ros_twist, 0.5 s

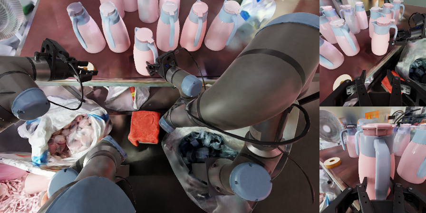R 560 19 119, 75 51 -41, 56 -83 0, 59. L 449 279 219, 51 -49 -71, -70 -71 0, 61. Camera 75 0 750, 34 -2 -94, -3 -100 1

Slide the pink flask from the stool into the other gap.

right_twist: {linear: {x: 0.107, y: 0.091, z: 0.000}, angular: {x: 0.00, y: 0.00, z: -0.91}}
right_gripper: {position: 0.060}
left_twist: {linear: {x: 0.001, y: 0.001, z: 0.001}, angular: {x: 0.00, y: 0.00, z: 0.00}}
left_gripper: {position: 0.061}
